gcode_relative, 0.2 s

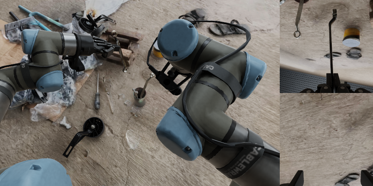R 442 -183 370, 30 -36 -88, 77 64 0, 88. L 604 94 320, 35 -77 -53, 83 52 -21, 6. Camera 108 7 895, 45 -1 -89, -2 -100 0

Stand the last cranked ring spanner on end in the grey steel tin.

T2 G91 G1 X-11.9 Y-9.9 Z-3.8 A0.0 B-0.1 C0.0 S0.1
